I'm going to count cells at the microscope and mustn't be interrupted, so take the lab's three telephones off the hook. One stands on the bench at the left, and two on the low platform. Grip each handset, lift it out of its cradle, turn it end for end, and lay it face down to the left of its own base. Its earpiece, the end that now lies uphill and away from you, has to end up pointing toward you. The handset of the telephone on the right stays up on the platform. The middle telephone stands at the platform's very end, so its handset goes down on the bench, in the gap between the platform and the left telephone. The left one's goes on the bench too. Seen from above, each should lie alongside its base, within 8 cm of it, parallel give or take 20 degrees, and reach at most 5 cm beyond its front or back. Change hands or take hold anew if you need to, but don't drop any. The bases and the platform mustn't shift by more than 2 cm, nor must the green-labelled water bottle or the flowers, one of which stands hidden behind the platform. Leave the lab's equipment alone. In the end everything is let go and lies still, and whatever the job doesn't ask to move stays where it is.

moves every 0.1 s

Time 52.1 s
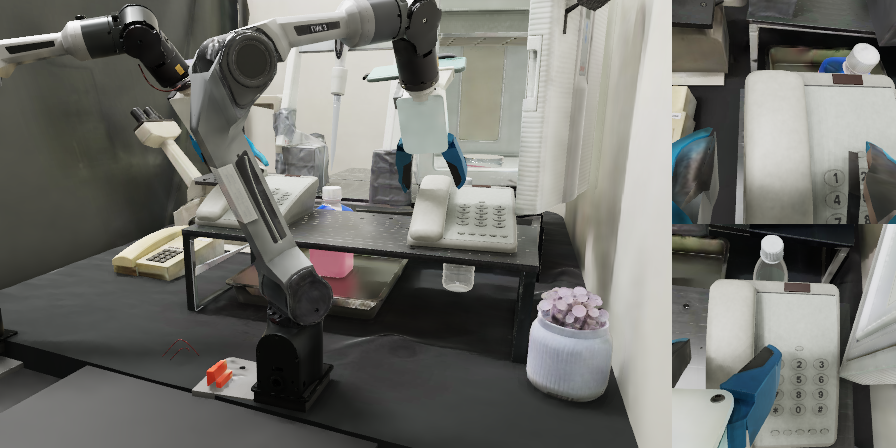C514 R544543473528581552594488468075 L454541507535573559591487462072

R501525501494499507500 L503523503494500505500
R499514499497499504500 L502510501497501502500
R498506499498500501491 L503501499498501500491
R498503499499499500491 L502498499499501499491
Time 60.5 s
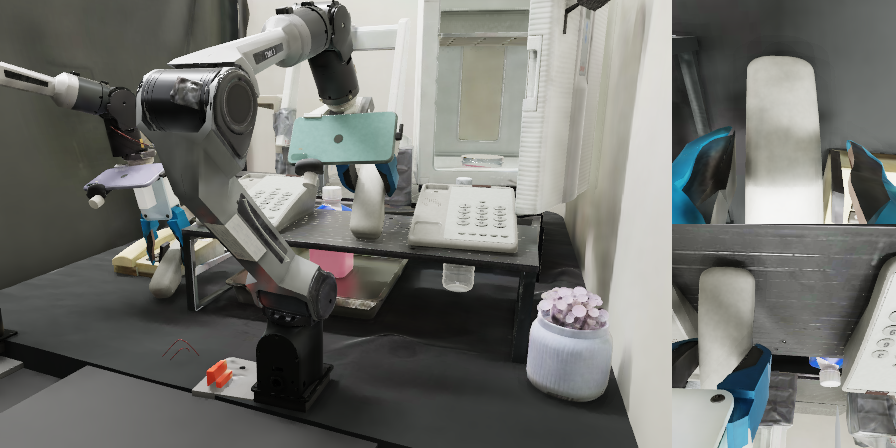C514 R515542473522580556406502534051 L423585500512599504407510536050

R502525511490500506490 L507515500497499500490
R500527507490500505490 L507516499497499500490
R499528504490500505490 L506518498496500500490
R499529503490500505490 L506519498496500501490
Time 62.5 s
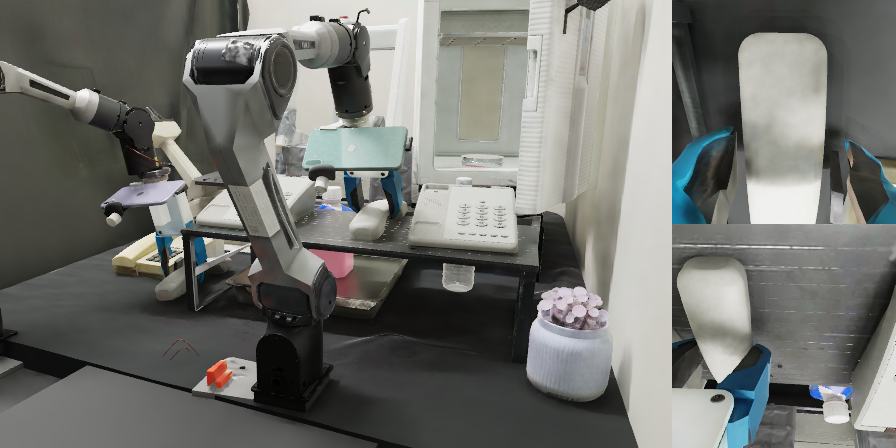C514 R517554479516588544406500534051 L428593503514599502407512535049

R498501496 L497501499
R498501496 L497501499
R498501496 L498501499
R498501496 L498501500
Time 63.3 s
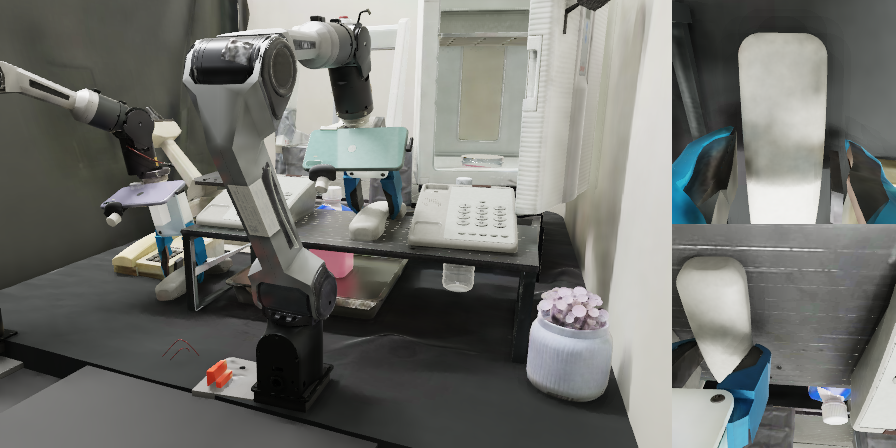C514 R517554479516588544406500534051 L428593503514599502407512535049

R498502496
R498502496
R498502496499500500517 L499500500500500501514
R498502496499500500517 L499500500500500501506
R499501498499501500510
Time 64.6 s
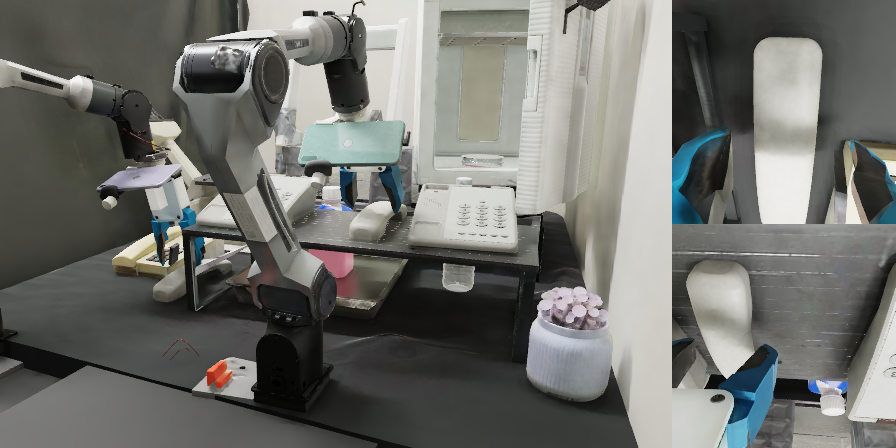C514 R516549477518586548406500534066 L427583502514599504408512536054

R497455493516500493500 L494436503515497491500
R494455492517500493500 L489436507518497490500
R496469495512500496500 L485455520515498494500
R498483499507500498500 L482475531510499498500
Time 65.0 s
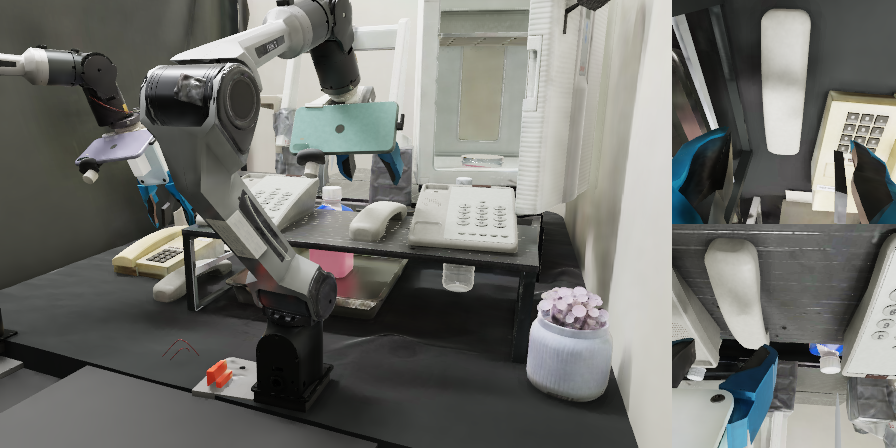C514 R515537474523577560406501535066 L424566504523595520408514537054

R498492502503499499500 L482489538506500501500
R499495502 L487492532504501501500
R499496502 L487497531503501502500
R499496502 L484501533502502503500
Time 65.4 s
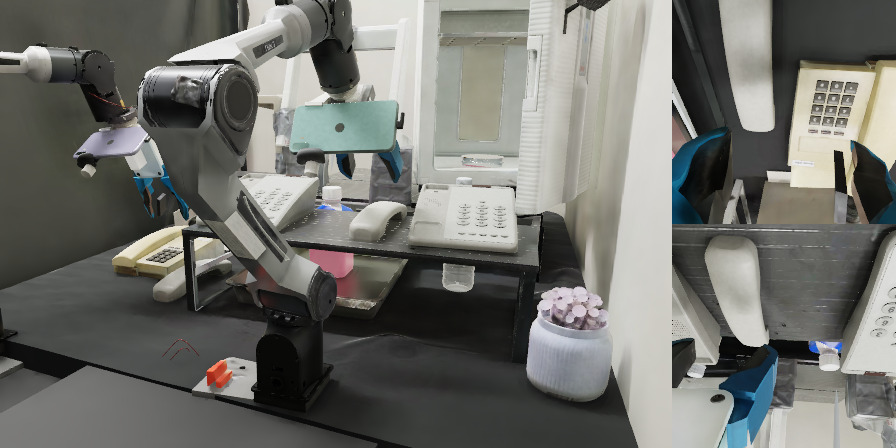C514 R515537474523576560406501534066 L418564517520595525408510537054

R499496502 L481503537502502504500
R500497502 L485502529501502503500
R500497501 L485505527500502502523
R500498501 L482508529500502502523
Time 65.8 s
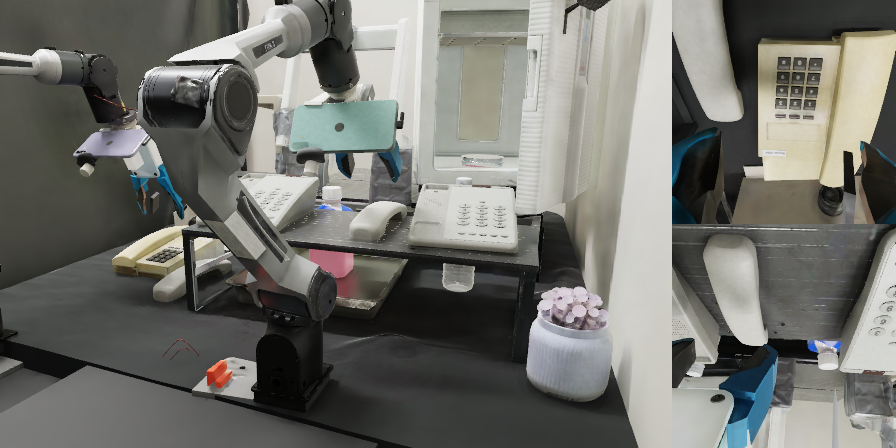C514 R515536474523576561406501534066 L411566527516595526408505539071

R501498501 L479510531499502503511
R501498501 L485507525
R501498501 L488506521500501501500
R501499501 L489506517499501500500
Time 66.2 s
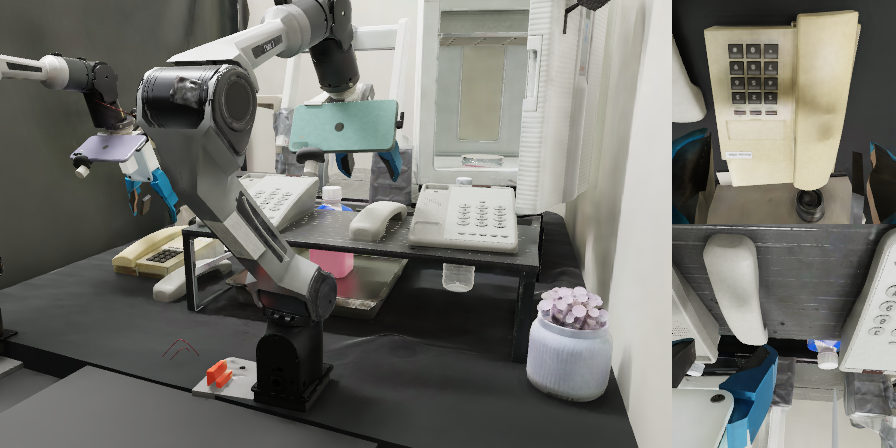C514 R515536474523576561406501534066 L404570535512596524408501540077

L490506516
L492505514499501499500
L495503512
R501499502 L498502510
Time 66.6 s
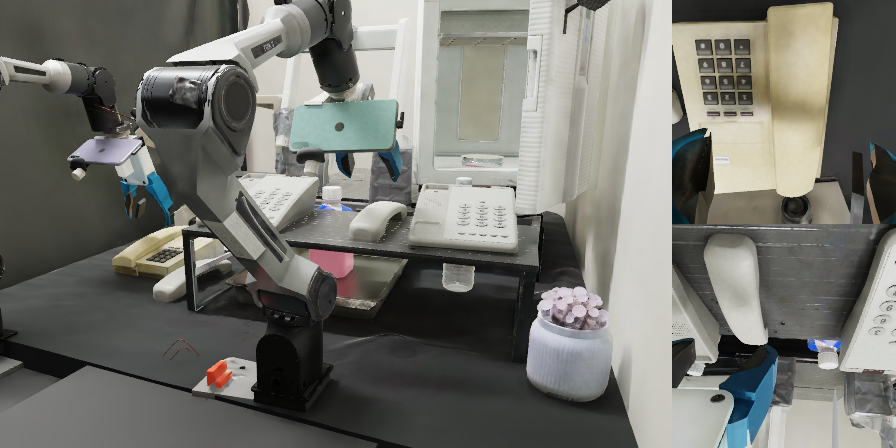C514 R515536474523576561406501534066 L400572539510597522409500541077

R500499502 L499501508500501499500
L499501509
R501499502 L499500509
R501499501 L498501508
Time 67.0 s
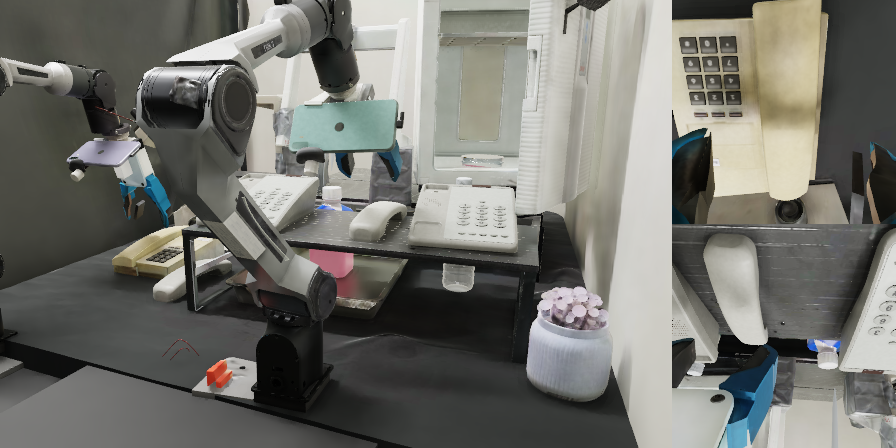C514 R515536474523576561406501534066 L398574541510597522409500542077

R501499501 L499500507
R501499502 L502498506
R501499502 L504497505
R501499501 L505496505
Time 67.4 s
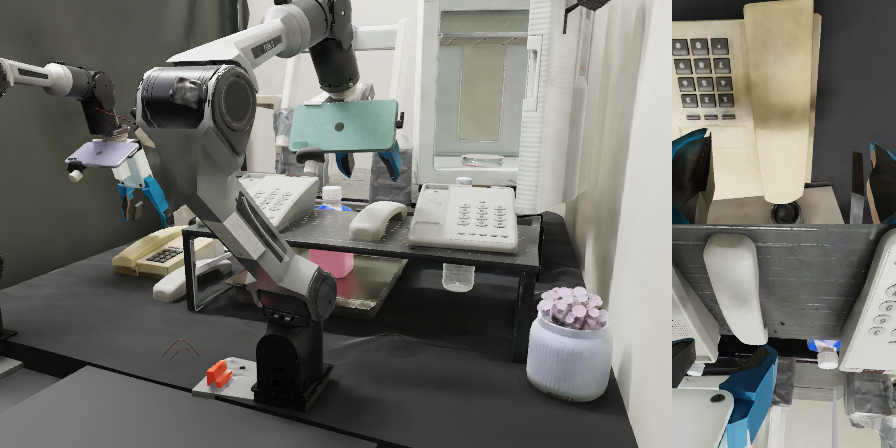C514 R515536474523576561406501534066 L397574541509597521409500542077

R501498501 L505496504
R501499501 L505496504
R501499502 L504497504
R501498502 L503497504
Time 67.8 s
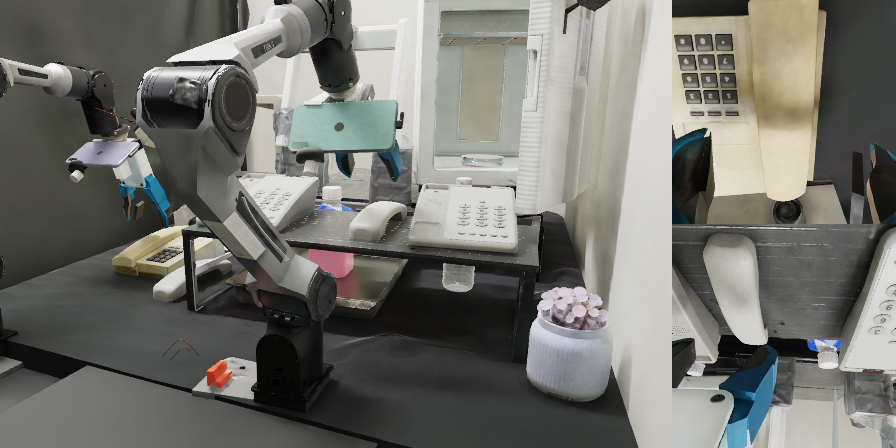C514 R515536474523576561406501534066 L398574542511597522409501541077

R501498502 L502498503
R501499501 L501499502
R501498501
R501498502
R501499501
R501499501
R500498502 L499509504497499502500
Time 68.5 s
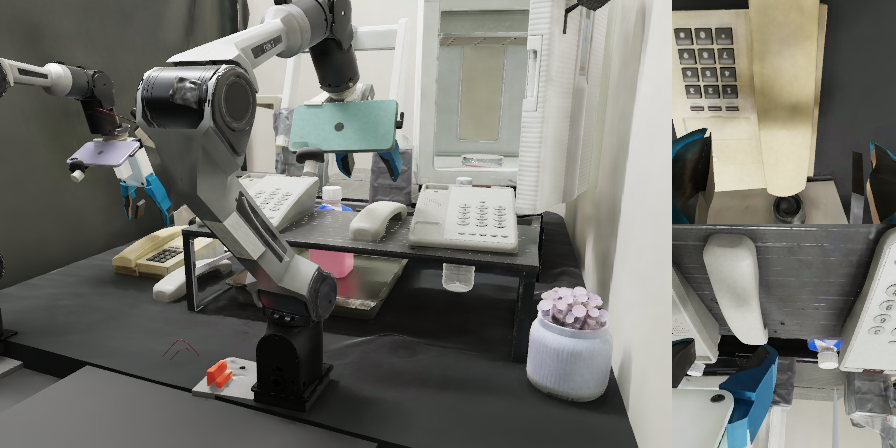C514 R515536474523576561406501534066 L398573542512597522409501541077

R501499501 L499519508495498503500
R501498501 L498527506493498503500
R501498502 L495532501492497504500
R501499501 L494530499493498504500
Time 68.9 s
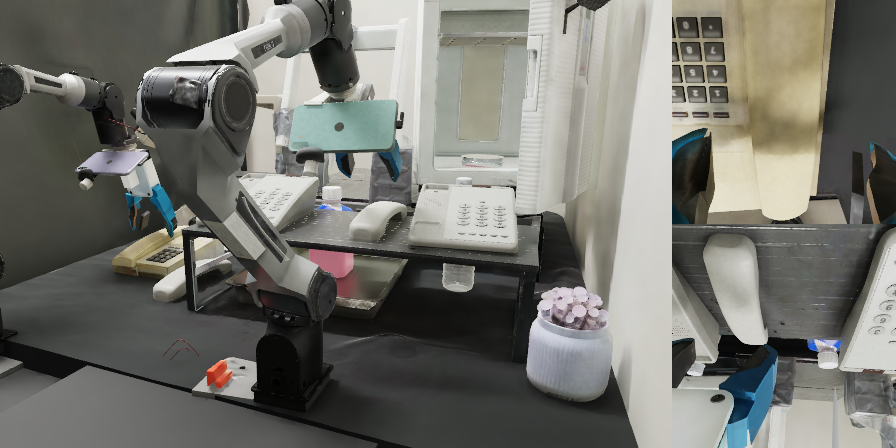C514 R515536474523576561406501534066 L399582545509598516408502540077

R501498501 L495528499495498503500
R500499501 L496518500497499503500
L495510500
L495505498499499502491
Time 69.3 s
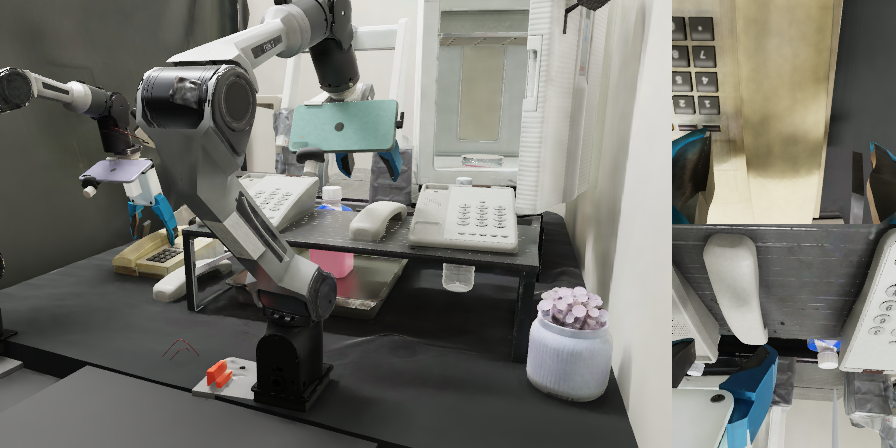C514 R515536474523576561406501534066 L400586545509599513408503540075

L495506498499499502491
L494506498499499502482
L492506499499499503482
L491506500499499503482
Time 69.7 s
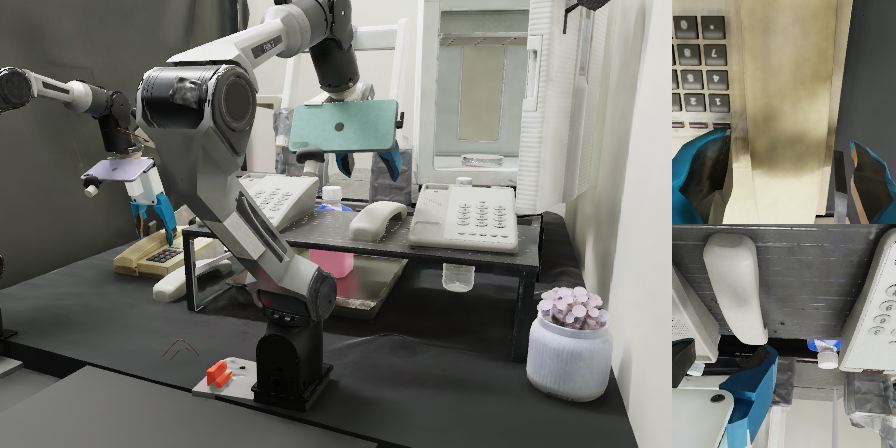C514 R515536474523576561406501534066 L401585545509599514408503540053

L492507499499499502482
L493507499499500502482
L493507498499500502491
L494506499499500502491
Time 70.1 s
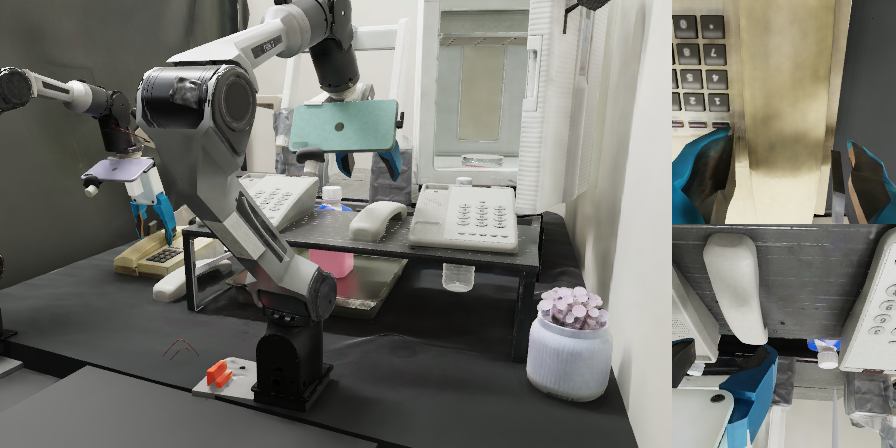C514 R515536474523576561406501534066 L401585545509599514408503540051

L494496499501500501491
L494485499502500500490
L489473501505500499490
L485461502508500498490
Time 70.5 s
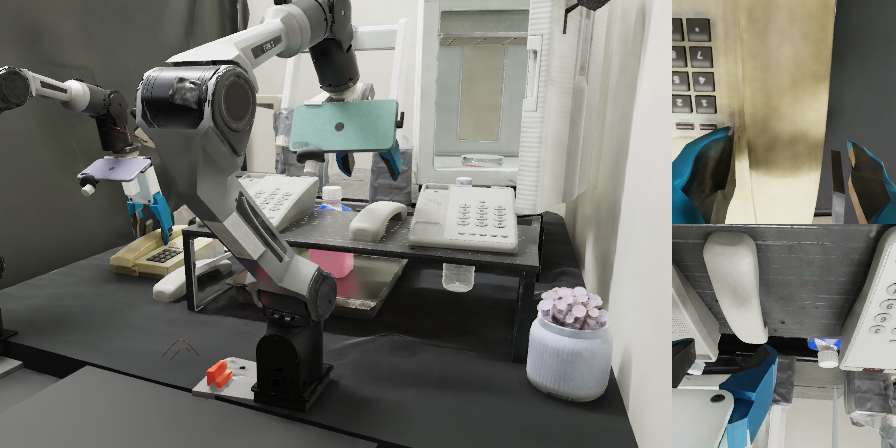C514 R515536475523575562406501534066 L397584545507599515408501539051

L479457502509500496490
L479457503509500495490
L483463502508502495490
L489471499506502495490
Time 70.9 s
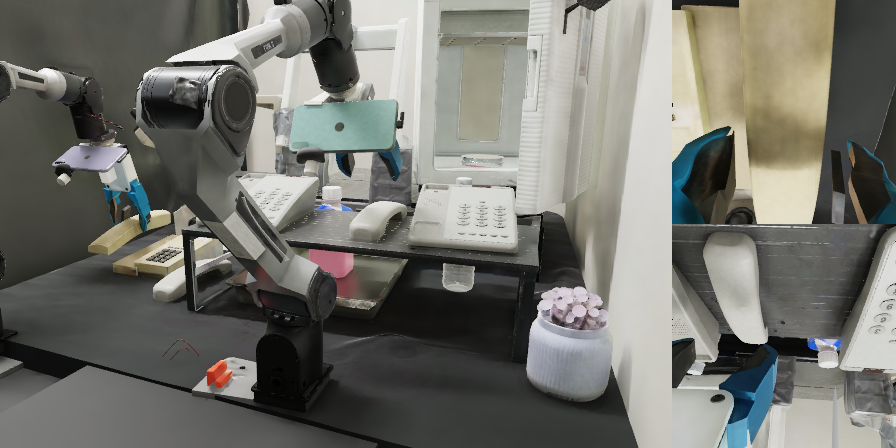C514 R515536474523576561406501534066 L385577547506597522407498536051

L496476497505503494490
L500478497504502494490
L504478499505503494490
L506478500505503495490
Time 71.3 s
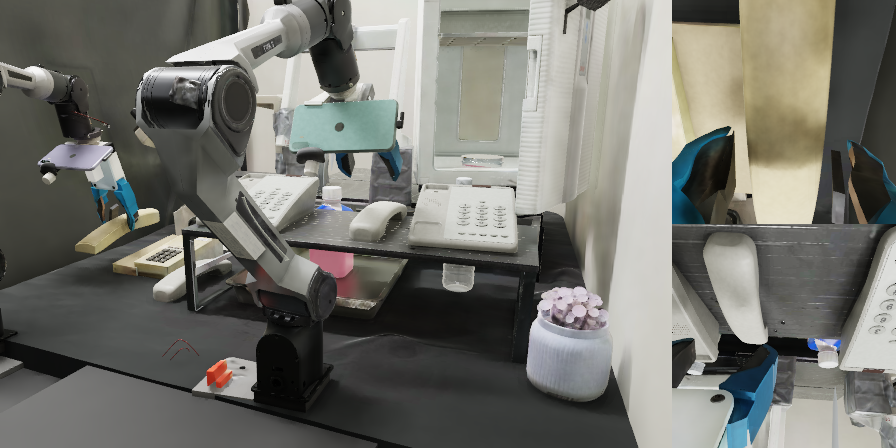C514 R515536474523576561406501534066 L379576546506597522407498535051

L508478500505502495490
L509477502505502495490
L508477502505502495490
L508477501506502495490
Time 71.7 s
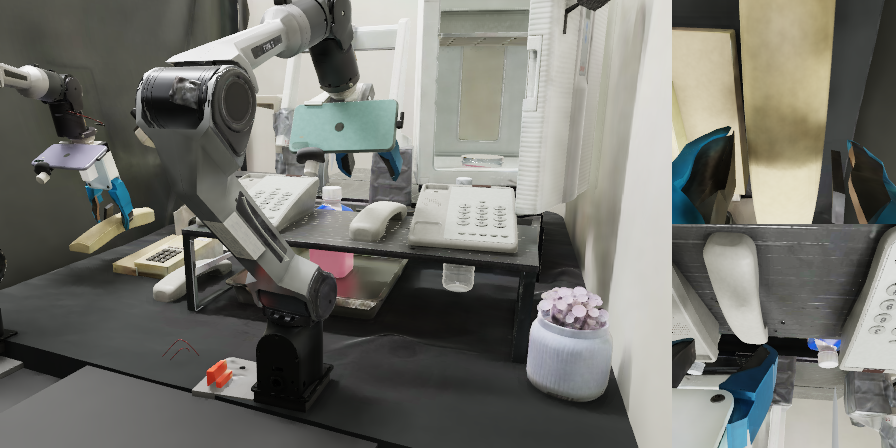C514 R515536474523576561406501534066 L376576546506597522406498535051

L511478501505503495490
L514479501505503494490
L516479503505503494490
L517479503505502495490
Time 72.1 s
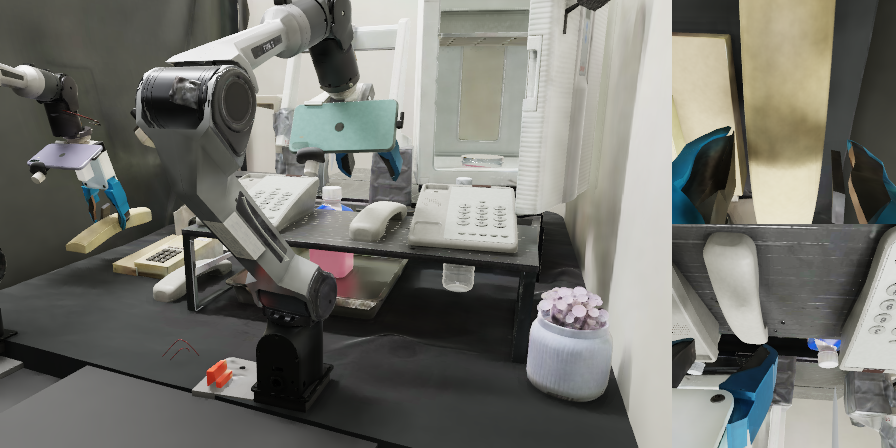C514 R515536474523576561406501534066 L375576545507597522407498536051

L517479503505502495490
L517479503505502495490
L515482503505503496490
L511487503503502497490
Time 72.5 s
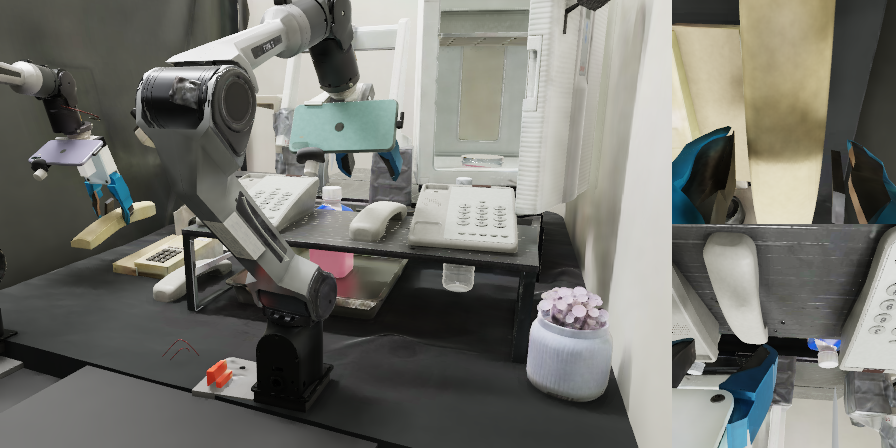C514 R515536474523576561406501534066 L378573545510596525407501536051

L506492503
L502496502
hold
hold
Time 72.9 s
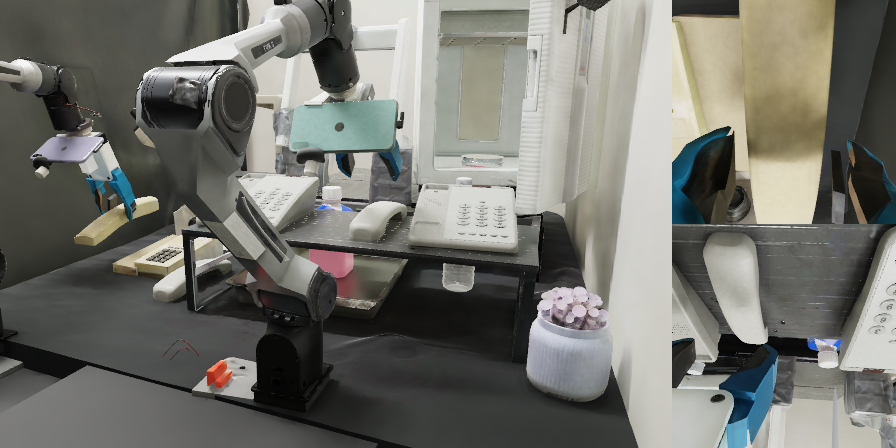C514 R515536474523576561406501534066 L379570546512596526407501537051

hold
L500500500503523508505
L500500500506545515500
L499501499508562520500
L497505498508567523500
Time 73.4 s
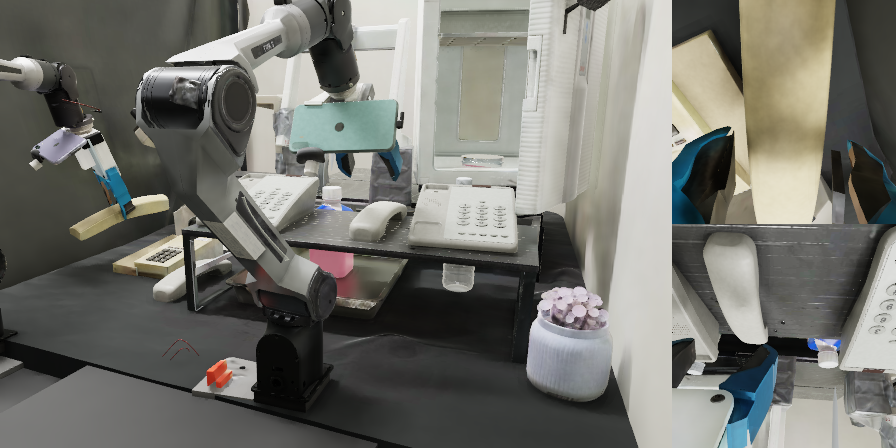C514 R515536474523576561406501534066 L380569547512595529436485575051

L495507497508568524500
L494508497508568525500
L494507496508568525500
L495507496508568525500
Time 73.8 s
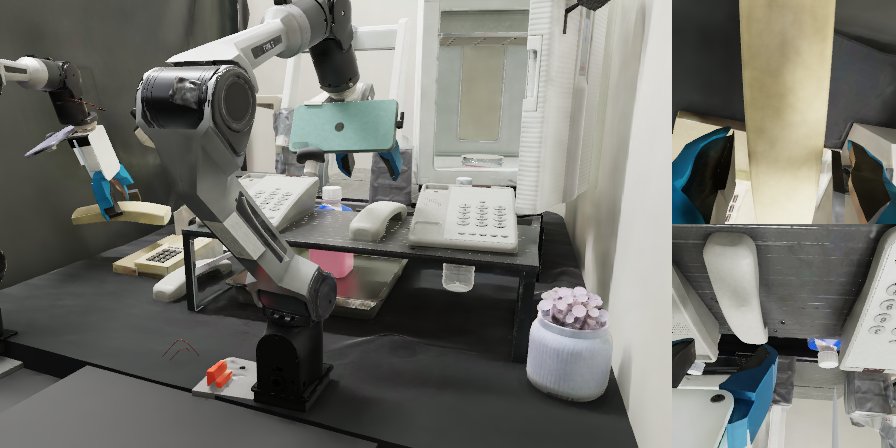C514 R515536474523576561406501534066 L379569547512594532512467594051

L496507497507568525500
L496507497507568526500
L495507497507568526500
L495507497506568526500
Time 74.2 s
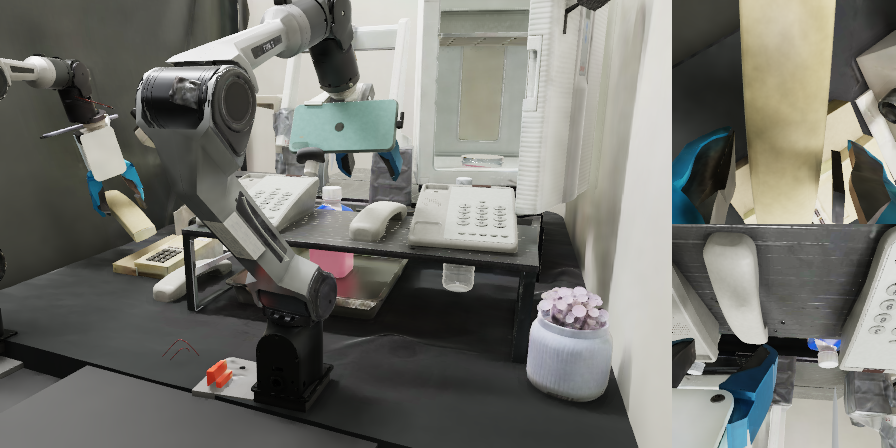C514 R515536474523576561406501534066 L379569548512594532581472552051

L494507498506568526500
L494506498506568526500
L487509504503553523500
L480511511502537521500
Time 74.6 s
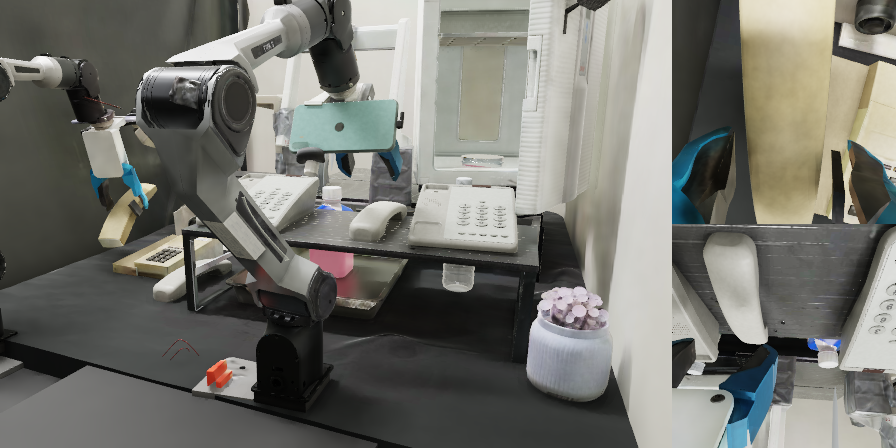C514 R515536474523576561406501534066 L380569549513594532599490489051

L475523515498524518500
L474534516494518518500
L480529511494512513500
L485534504492507510500
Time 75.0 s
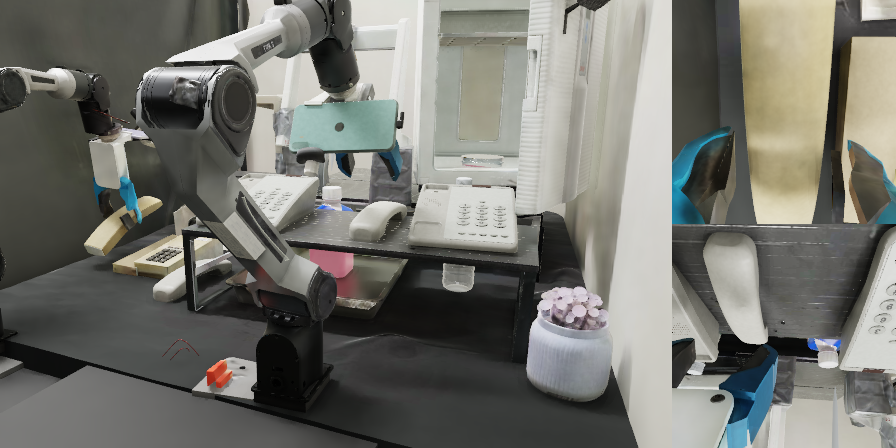C514 R515536474523576561406501534066 L374577554504596527594506465051

L489539500491503508500
L491535499492501506500
L492537504491501501500
L493536511491500495500
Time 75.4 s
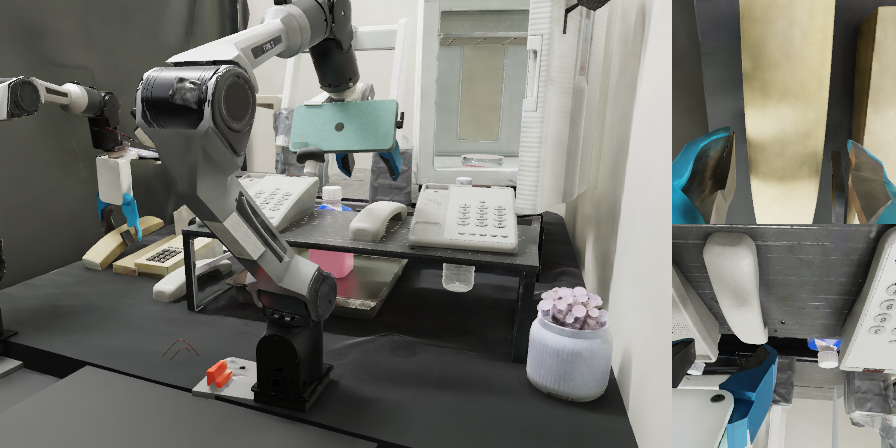C514 R515536474523576561406501534066 L374587556502598519593505463051

L493525510494500496500
L493517502495499498500
L494511496497500500515
L496509495497500501516
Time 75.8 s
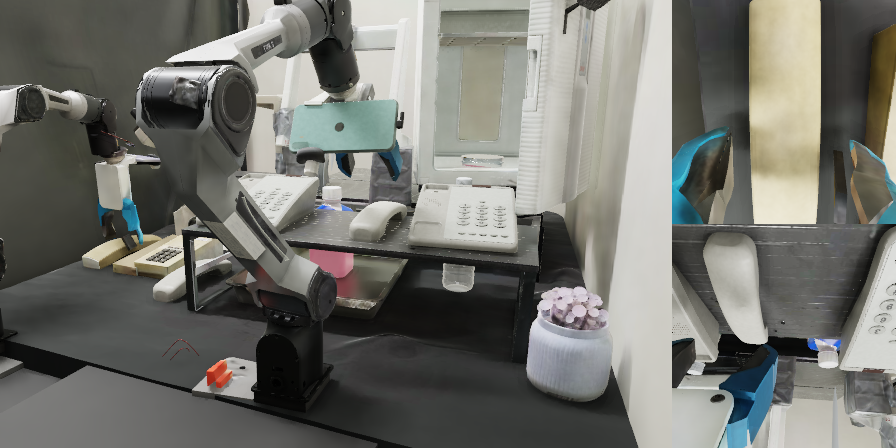C514 R515536474523576561406501534066 L373590559506598517593501463054

L495509494497500501508
L495509494497500501500
L495509494497500501500
L496508494497500501500
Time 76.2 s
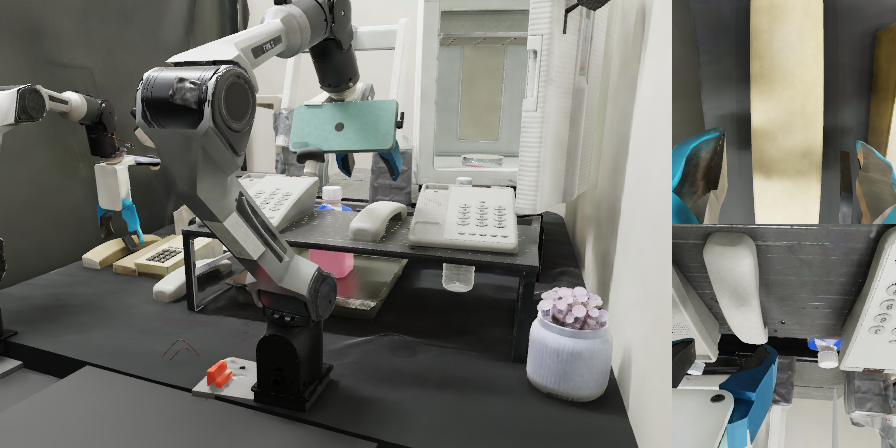C514 R515536474523576561406501534066 L372591558506598516593501463062

L497492494500500500500
L497476494504500498500
L497458494509500497500
L498445495512500496500
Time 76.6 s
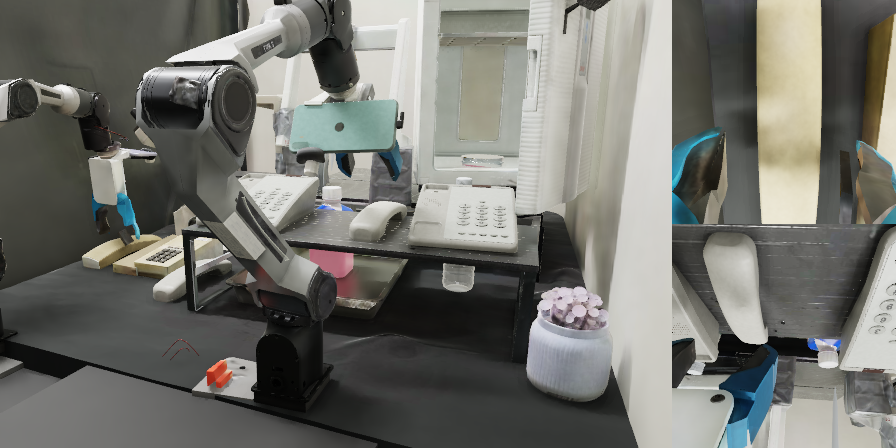C514 R515536474523576561406501534066 L371584557507598521593501463062

L499459497509500497500
L501478499505500498500
L501493498
L501498497
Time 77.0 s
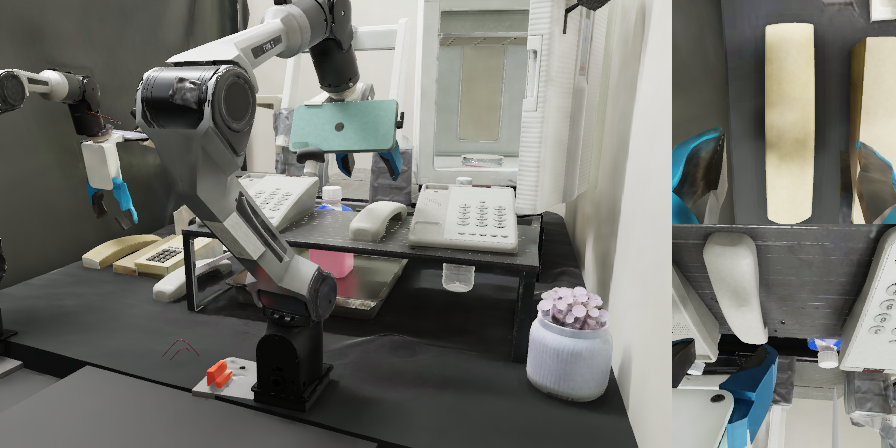C514 R515536474523576561406501534066 L371577557509596526593502463062

L501498498
L501497499
L501497499
L500497500
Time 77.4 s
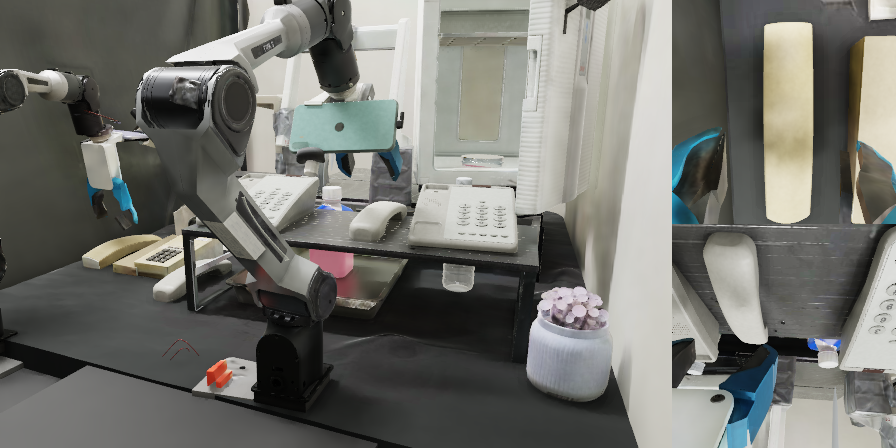C514 R515536474523576561406501534066 L371577556509596527593501463062

L500498500
hold
hold
hold
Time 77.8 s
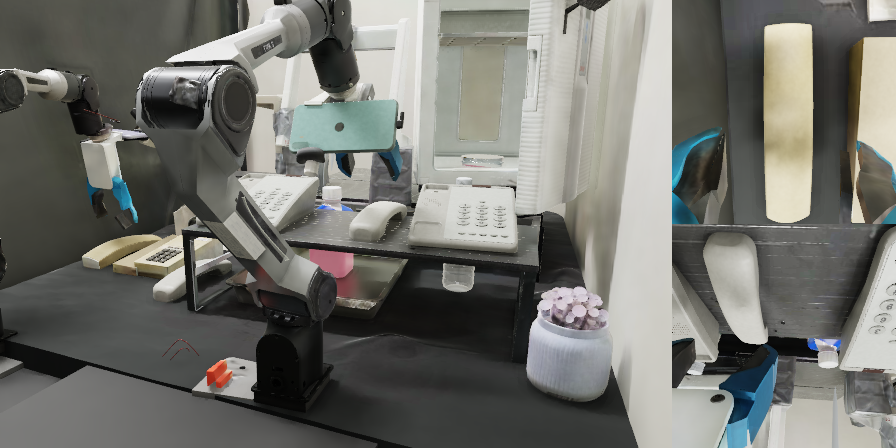C514 R515536474523576561406501534066 L371577556509596527593501463062

hold
hold
hold
hold
